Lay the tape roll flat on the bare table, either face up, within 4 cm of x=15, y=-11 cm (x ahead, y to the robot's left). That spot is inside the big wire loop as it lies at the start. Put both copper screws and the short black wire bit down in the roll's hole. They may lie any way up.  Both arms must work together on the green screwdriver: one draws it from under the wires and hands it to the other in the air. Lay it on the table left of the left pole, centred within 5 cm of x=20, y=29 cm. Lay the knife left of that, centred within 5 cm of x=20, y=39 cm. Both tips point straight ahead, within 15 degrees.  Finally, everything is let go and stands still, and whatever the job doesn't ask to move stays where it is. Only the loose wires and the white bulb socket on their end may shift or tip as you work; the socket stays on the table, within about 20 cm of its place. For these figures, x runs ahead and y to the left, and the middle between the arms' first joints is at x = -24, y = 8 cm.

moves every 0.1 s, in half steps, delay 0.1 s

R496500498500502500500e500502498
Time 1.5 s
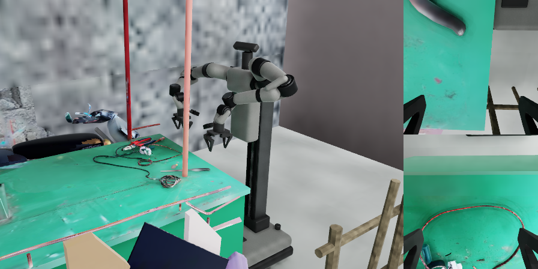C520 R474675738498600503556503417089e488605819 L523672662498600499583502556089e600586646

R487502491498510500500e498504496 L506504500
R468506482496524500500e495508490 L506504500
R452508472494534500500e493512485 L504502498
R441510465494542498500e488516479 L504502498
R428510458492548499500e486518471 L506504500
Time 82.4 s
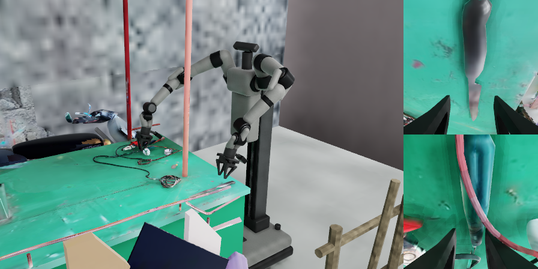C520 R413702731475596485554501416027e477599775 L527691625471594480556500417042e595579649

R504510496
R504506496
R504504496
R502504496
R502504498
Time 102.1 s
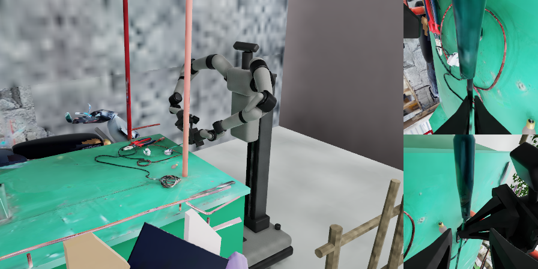C520 R486670718537561430554424463034e488592814 L479680702427555541541583461004e577605647

R496478504
R498490500e503502508
R500494498e500506506
hold
R502508506
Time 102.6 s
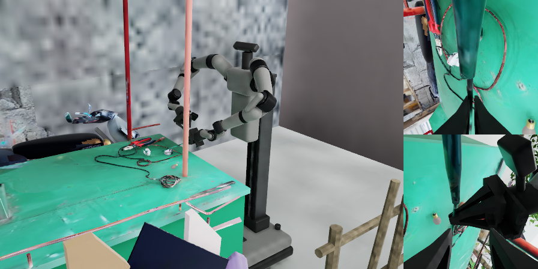C520 R484665718537560429555424465034e489590816 L479680702427555541541583461004e577605647

R502504504
hold
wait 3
L532504495494498494497
L559506491489498489497
L577510484487498485497
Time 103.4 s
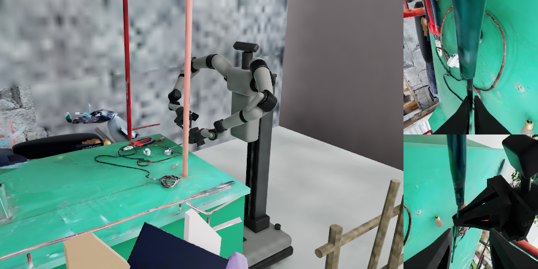C520 R485665718537560430554424464034e489590816 L483680703429557540543581461004e578603646

L542504475487496493497
L543500481487496493497
L561506485485496489497
L575508484485498485497
L544504478489498491497
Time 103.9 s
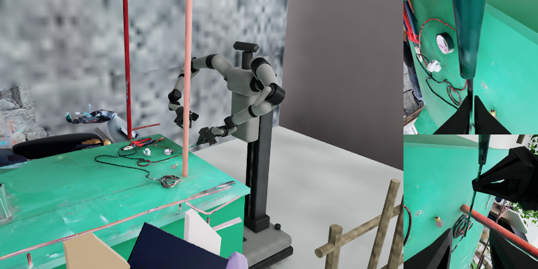C520 R485665718537560430554424464034e489590816 L499682701435568533552572454004e587595646

L538500473487498493497
L554504472485498489497
L568508468483496485497
L556508451483498485497
L545504440483498487497
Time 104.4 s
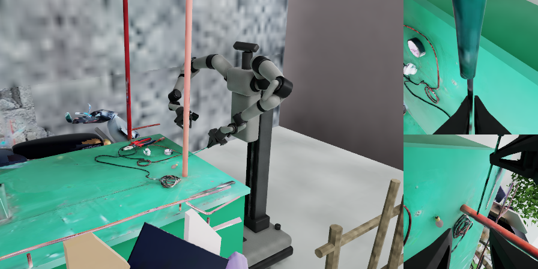C520 R485665718537560430554424464034e489590816 L513684696443578525561561449004e595587647

L545506432483498487497
L538512429483502483497
L528514424481504483497
L520512418481502485497
L504512419481504485497
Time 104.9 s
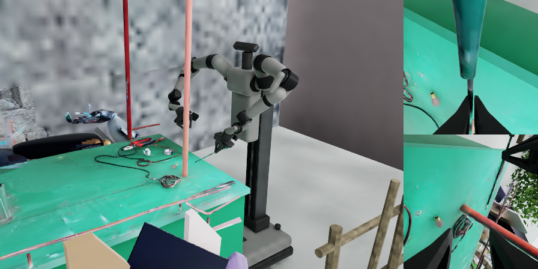C520 R485665718537560430554424464034e489590816 L522686682454587515566545440004e600580650

L490514421481506483497
L480514421481506485497
L474514432483510485497
L474516430483510483497e449500494
L468514428483510485497e445502494
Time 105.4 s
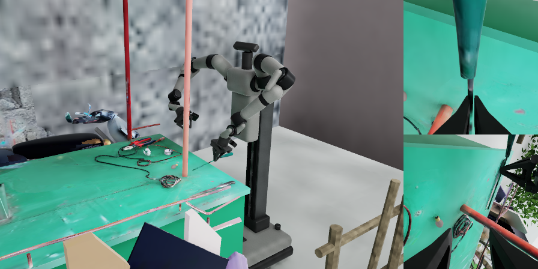C520 R485665718537560430554424464034e489590816 L520689663467594503568526431004e595579649

L474506456489508491497
L478508456489506491497
L479514441487508487497
L468514422481508485497
L478510454487506491497
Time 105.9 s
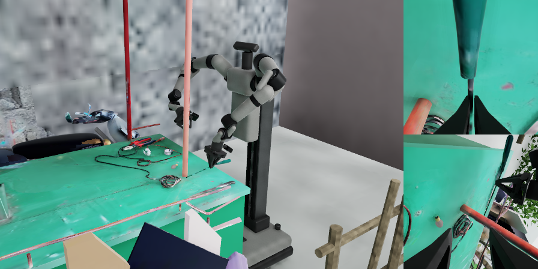C520 R485665718537560430554424464034e489590816 L514692649477597494565511425004e585581648

L479518468491508493497
L483528465491508493497
L481528459491506493497
L486518475496504494497
L487518483
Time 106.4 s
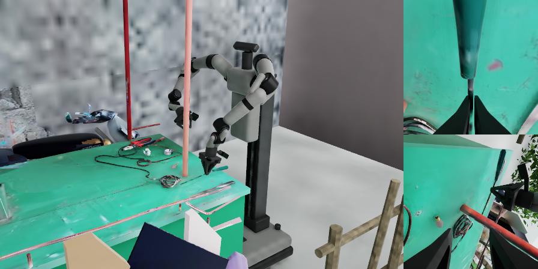C520 R485665718537560430554424464034e489590816 L509697640483598488562501422004e577585648

L493522489498504500497
L493520489
L493516491
L491512491
L491510493
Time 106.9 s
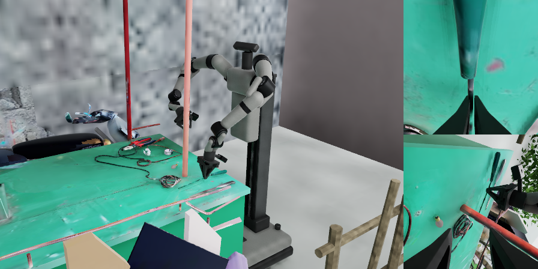C520 R485665718537560430554424464034e489590816 L507701638483598488561501421004e574588648

L493510491
L495510490
L495510490
L497508492
L500506494
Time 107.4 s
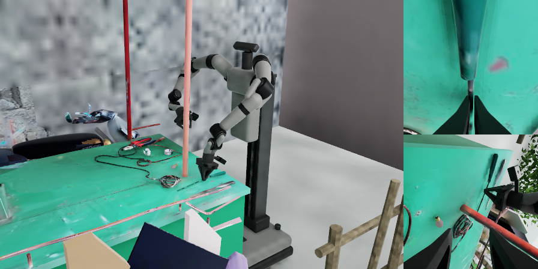C520 R485665718537560430554424464034e489590816 L506703637483598488561501421004e573590648

L502506496
L502506496
L502506496
L502504498
L502504500
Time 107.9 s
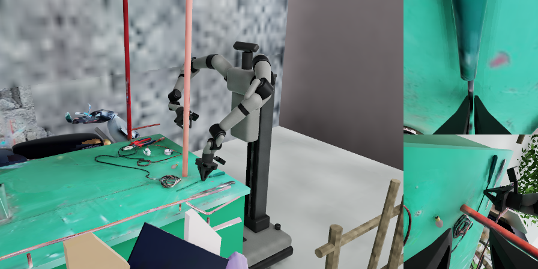C520 R485665718537560430554424464034e489590816 L505703636482598487561501421004e572591648

L502504500
L504504500
L504504500
L504504500
L504504500
L504504500
L504504500
L502504500
L504502500500502498532
L504500502500502498532
L515464509500500500524
L519424515498500502506
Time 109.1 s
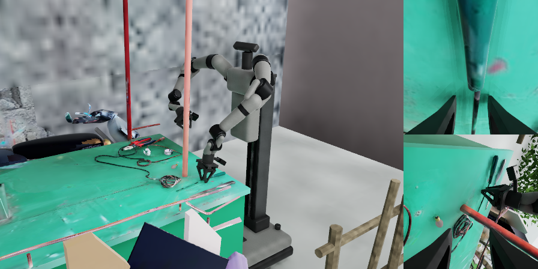C520 R485665718537560430554424464034e489590816 L506703637484598488560500420032e573590648

L523400512
L526398502
L518438501
L506474498
L500494498
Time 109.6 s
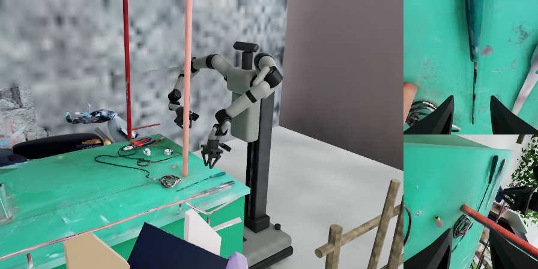C520 R485665718537560430554424464034e489590816 L511686641482598487559500419035e582577649

L500494500
L500494498
L498494498
L498494498
hold
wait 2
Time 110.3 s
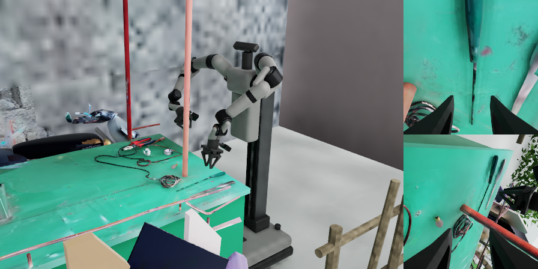C520 R485665718537560430554424464034e489590816 L512686641483598487560500420035e582577649

hold
hold
hold
hold
hold
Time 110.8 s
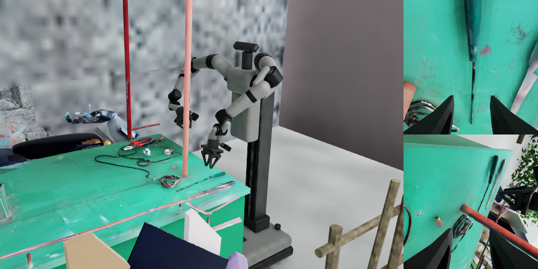C520 R485665718537560430554424464034e489590816 L512686640483598487560500420035e582577649

hold
hold
hold
hold
hold
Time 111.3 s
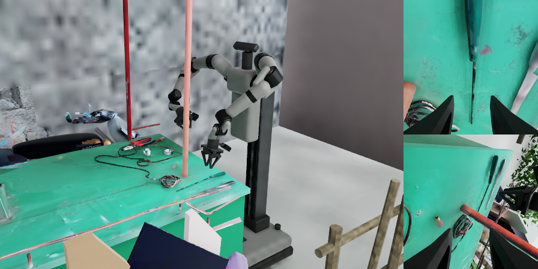C520 R485665718537560430554424464034e489590816 L512686640483598487560500420035e582577649

done
